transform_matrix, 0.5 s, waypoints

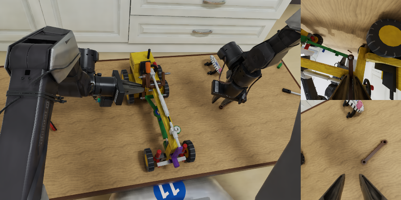R 356 -208 353, 14 7 -99, -33 -94 -11, 29. L 398 59 411, 2 -97 -23, 97 8 -24, 8. Camera -39 181 992, 54 -20 -81, -19 -97 12
right matrix: 0.934 -0.331 0.136 0.356 -0.342 -0.937 0.069 -0.208 0.104 -0.110 -0.988 0.353; gripper: 0.029
left matrix: -0.250 0.968 0.021 0.398 0.221 0.078 -0.972 0.059 -0.943 -0.238 -0.234 0.411; gripper: 0.008

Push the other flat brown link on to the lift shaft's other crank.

right matrix: 0.606 -0.785 0.125 0.372 -0.774 -0.619 -0.137 -0.250 0.185 -0.013 -0.983 0.356
left gripper: 0.000
